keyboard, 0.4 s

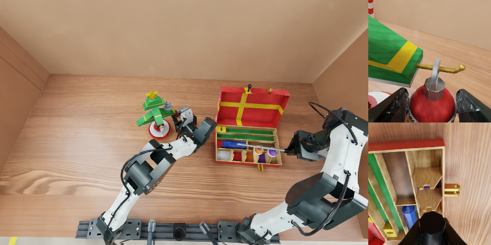R 409 697 222, -22 97 4, -15 0 -99, 17. L -37 763 427, -56 17 81, 83 4 56, 37. Camera 862, 0 89 45, 100 1 0

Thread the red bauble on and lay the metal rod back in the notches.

R> x4 L> d14 r4 w7 x2
